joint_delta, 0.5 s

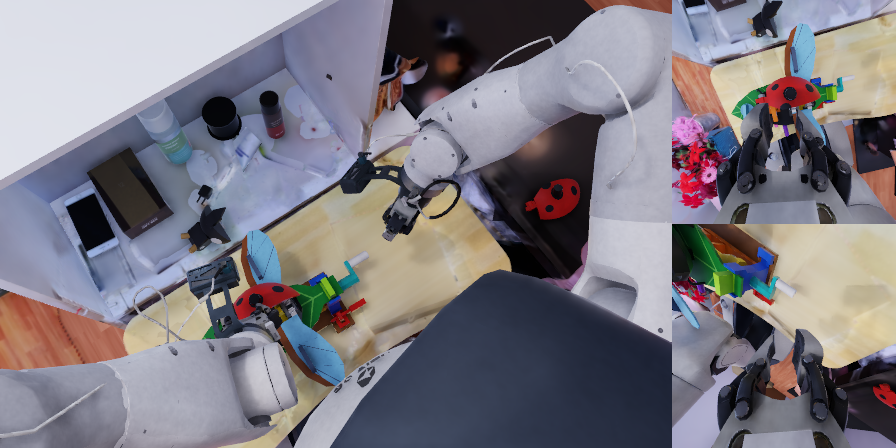R joints 30 -60 -84 -106 50 -15 23, 313 -210 167, -11 40 -91, 37 -83 -41, 23. L joints -32 -79 53 -135 -91 31 34, 314 81 272, 48 -15 -86, -23 -97 4, 32. Camera 131 39 1150, 25 -17 -95, -57 -82 0

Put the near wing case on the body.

R527555407532335390487520 L601464625440606484751501
